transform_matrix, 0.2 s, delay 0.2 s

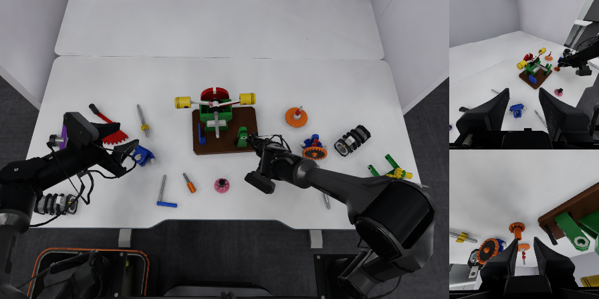R 322 -144 71, 48 -15 -87, 51 85 13, 30. L 286 226 236, 66 -58 -48, -66 -75 0, 57. Camera -1 3 849, 39 -1 -92, 1 -100 2
right matrix: -0.718 0.506 0.478 0.322 0.502 0.852 -0.148 -0.144 -0.482 0.134 -0.866 0.071; gripper: 0.030
left matrix: 0.365 -0.658 0.658 0.286 -0.319 -0.753 -0.576 0.226 0.875 0.000 -0.485 0.236; gripper: 0.057

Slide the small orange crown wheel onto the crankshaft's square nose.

right matrix: -0.790 0.391 0.472 0.326 0.358 0.920 -0.163 -0.161 -0.498 0.041 -0.866 0.059
left matrix: 0.365 -0.658 0.659 0.286 -0.320 -0.753 -0.575 0.226 0.875 -0.001 -0.485 0.236; gripper: 0.058
